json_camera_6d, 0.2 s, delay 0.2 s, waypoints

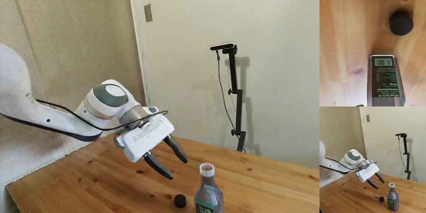R 48 176 518, 66 72 -21, 56 -29 77, 79. Camera 472, -12 -96 -27
{"arm": {"position": [0.048, 0.176, 0.518], "rotation": [-0.491, 0.633, 0.599, 0.564, -0.294, 0.772], "gripper": 0.079}}

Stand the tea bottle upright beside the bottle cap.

{"arm": {"position": [0.040, 0.171, 0.516], "rotation": [-0.488, 0.630, 0.604, 0.578, -0.285, 0.765], "gripper": 0.080}}
